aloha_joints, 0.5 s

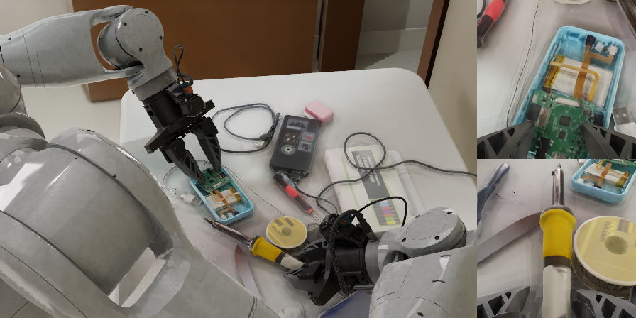R joints -76 -34 62 -80 21 -12 76, 343 -222 13, -4 78 -62, 100 6 0, 34. L joints 49 -60 -38 -80 -1 22 -69, 420 4 24, -6 -64 -77, -100 9 0, 32. Camera -205 -501 827, 59 42 -69, 58 -82 0
[0.858, -1.039, -0.668, -1.403, -0.025, 0.378, -1.206, 0.40, -1.335, -0.589, 1.081, -1.401, 0.361, -0.208, 1.326, 0.44]

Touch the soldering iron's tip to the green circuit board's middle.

[0.860, -1.041, -0.669, -1.400, -0.026, 0.373, -1.205, 0.39, -1.335, -0.589, 1.081, -1.402, 0.362, -0.207, 1.325, 0.00]
